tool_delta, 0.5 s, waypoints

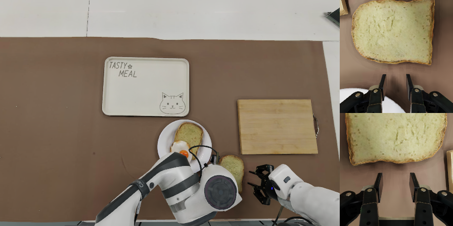R 343 717 -152, -18 98 5, 20 -1 98, 41. L 183 724 -126, 19 98 -5, -20 -1 -98, 36. Camera 757, 2 99 15, 100 -2 0

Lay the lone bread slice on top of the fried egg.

R494499525502499500499 L499495522501501500499
